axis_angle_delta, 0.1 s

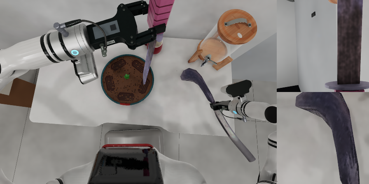R 266 -400 119, 19 6 -98, 30 -95 0, 24. L 376 -46 597, 27 -96 11, 96 28 2, 41. Camera 174 -15 859, 20 0 -98, 2 -100 1

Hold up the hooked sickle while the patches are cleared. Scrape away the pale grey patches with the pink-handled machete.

right position: 0.0 0.0 0.0; rotation: -0.67 -0.23 0.70 0.1; gripper: 0.0
left position: -0.1 0.0 -0.8; rotation: 0.82 -0.07 -0.57 0.3; gripper: 0.0
